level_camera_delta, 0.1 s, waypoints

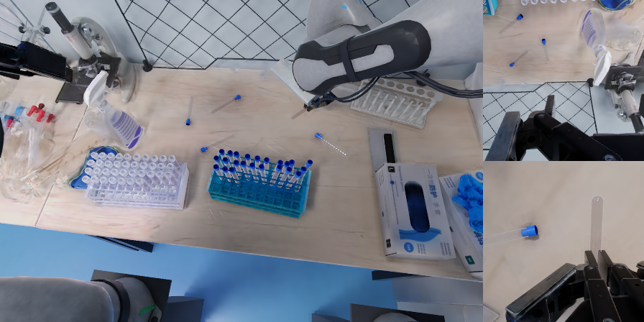R 159 665 490, 2 100 -2, -59 3 81, 11. L -333 322 314, 6 88 47, -99 0 12, 88. Camera 718, -5 90 43, 100 6 0

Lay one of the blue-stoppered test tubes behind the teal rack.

R478493469502437503489
